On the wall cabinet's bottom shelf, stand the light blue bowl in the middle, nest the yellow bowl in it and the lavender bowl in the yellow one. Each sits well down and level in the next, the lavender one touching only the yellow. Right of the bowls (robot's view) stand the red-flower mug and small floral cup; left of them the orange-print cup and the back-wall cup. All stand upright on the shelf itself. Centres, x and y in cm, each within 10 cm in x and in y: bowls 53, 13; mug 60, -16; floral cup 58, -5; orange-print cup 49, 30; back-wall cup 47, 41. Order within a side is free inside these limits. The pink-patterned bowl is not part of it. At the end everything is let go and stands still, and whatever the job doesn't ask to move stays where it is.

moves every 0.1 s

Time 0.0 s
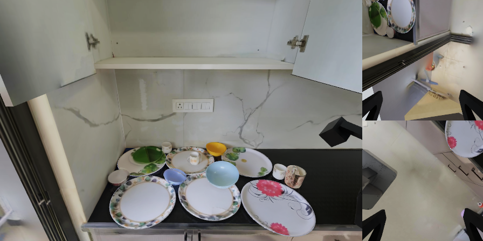C524 R573562302501596527577482562090e614460200 L434545262498582557500557418089e364550168 E500524

B503496495 E499501
B506492489
B508488485
B510485483
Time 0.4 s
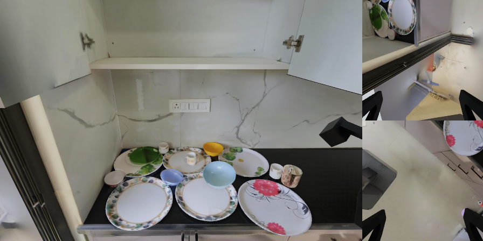C524 R574562302501596527577482561090e614460200 L435545263499582557499557418089e364550169 E500524

B511484482
B511483482
B511483482
B512483482
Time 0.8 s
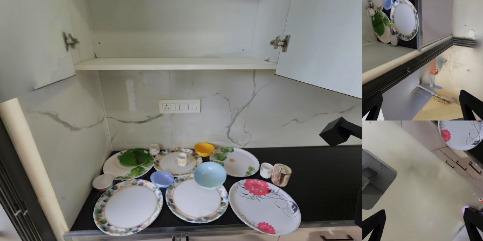C525 R575561300501596527576482562090e615459198 L436543260498582557500557418089e366549165 E500524

B512483483
B512483483
B511483483
B511483483
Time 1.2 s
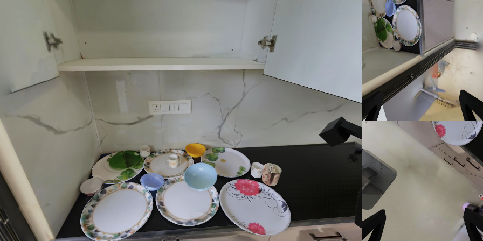C525 R575562299501596527577482561090e615460197 L436544260499582557500557418089e365550165 E500524

B512484483
B513485483
B513486483
B513486484
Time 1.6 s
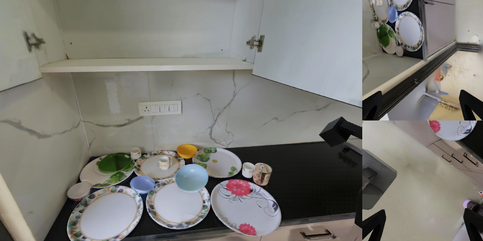C524 R574560301501596527577482562090e614458199 L435543262498582557500557418089e364548167 E500524

B513486484
B513486484
B514486484
B514486484
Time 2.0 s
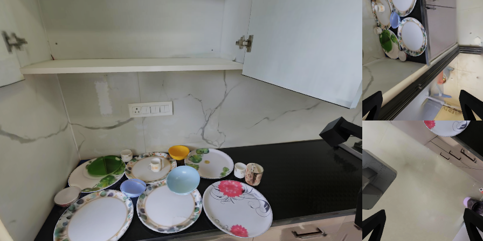C525 R574559302501596527577482561090e614457200 L435542263498582557500557418089e364547168 E500524

B514486484
B514486484
B513486484
B513486484
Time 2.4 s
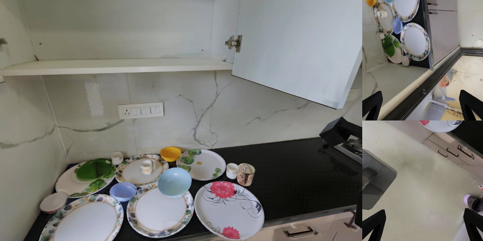C525 R574564301501596527576482562090e616462199 L436546260498582557501557418089e366552165 E500524

B513487484
B514487484
B515488484
B516488484
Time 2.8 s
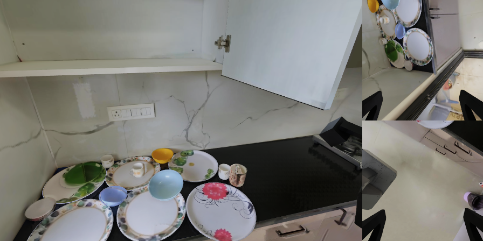C524 R575561301501596527576482562090e617459200 L437543260498582557501557418089e367549165 E500524

B516488484
B516488484
B516488483
B516488484
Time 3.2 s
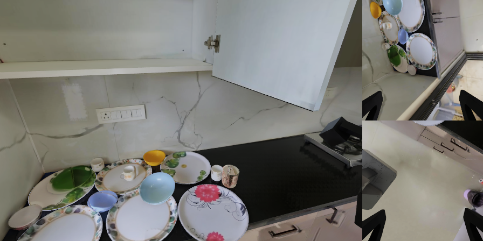C525 R574561302501596527576482562090e615459200 L436543262498582557500557418089e366549167 E500524

B517488484
B517488484
B517488484
B516488484
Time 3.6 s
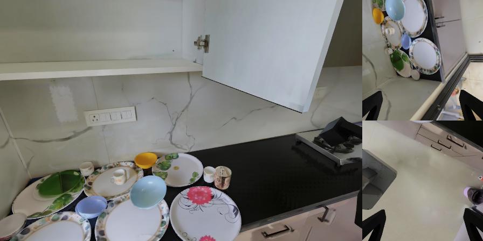C524 R574559301501596527576482562090e614457199 L435541261498582557500557418089e365547166 E500524

B516488484
B516488484
B517489484
B517489484
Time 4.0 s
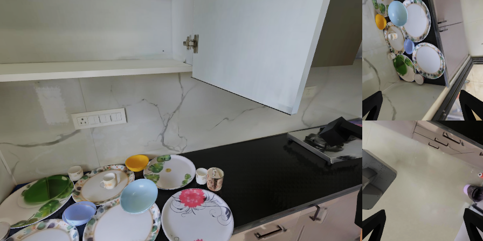C525 R576560301501596527576482562090e617458200 L437543261498582557500557418089e367548166 E500524

B517490485
B517491485
B517491485
B517491485
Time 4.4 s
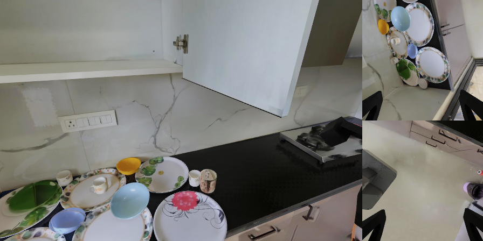C524 R577562300501596527577482561090e617460198 L438544261499582557500557418089e367550166 E500524

B518491485
B518491485
B518491485
B518491485
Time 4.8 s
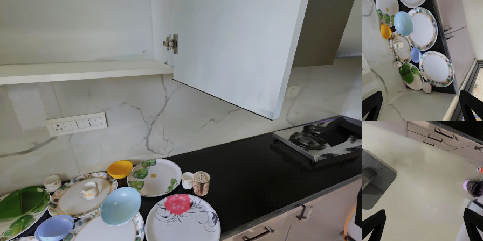C525 R575558305501596527577482562090e616456203 L436541265498582557500557418089e366546170 E500524

B517491485
B517491485
B517491485
B518491485
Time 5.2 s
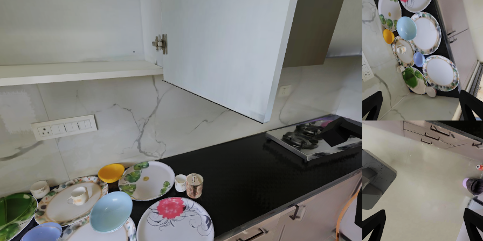C525 R574558304501596527576482563090e616456202 L436540262498582557501557418089e367546167 E500524

B518492485
B518493486
B518494486
B518494486
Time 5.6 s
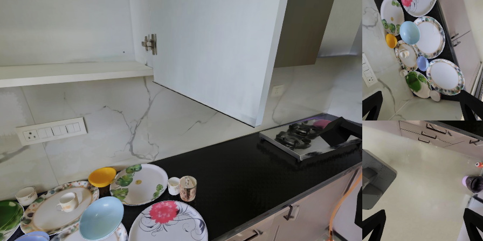C524 R573558300501596527576482562090e614456198 L435541260498582557500557418089e365546165 E500524

B518494486
B518494486
B518494486
B518494486
